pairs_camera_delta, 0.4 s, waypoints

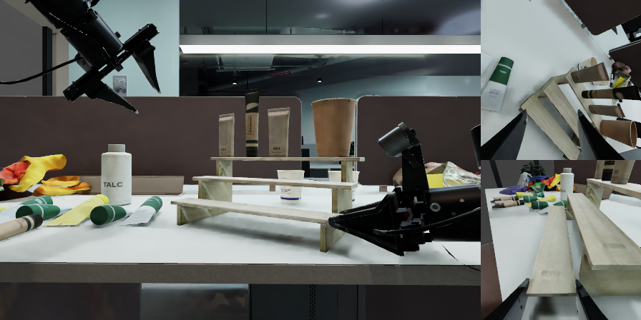R 135 76 354, -82 16 55, 56 1 83, 49. L -166 -108 478, 39 58 72, 71 -69 17, 49. Camera 116, 0 -100 0

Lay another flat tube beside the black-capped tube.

R: position x=+0 y=+0 z=+0 rotation rx=-0.1 ry=+0.0 rz=+0.0 grip=-7 | L: position x=+41 y=+1 z=+33 rotation rx=+18.1 ry=+17.8 rz=+14.1 grip=+1
